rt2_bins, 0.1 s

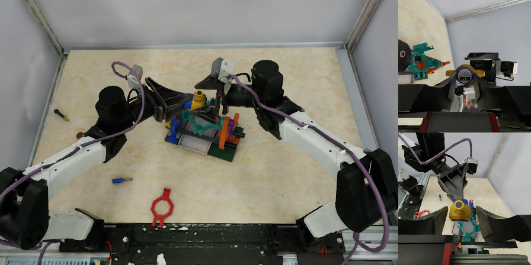R 310 3 278, 18 98 -8, 98 -16 13, 75. L 314 32 268, 58 -82 -5, -13 -15 98, 42. Camera -167 -35 953, 49 4 -87, 1 -100 -4

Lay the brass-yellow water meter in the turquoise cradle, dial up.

0 125 123 127 128 129 130 35 128 128 128 128 128 128 255
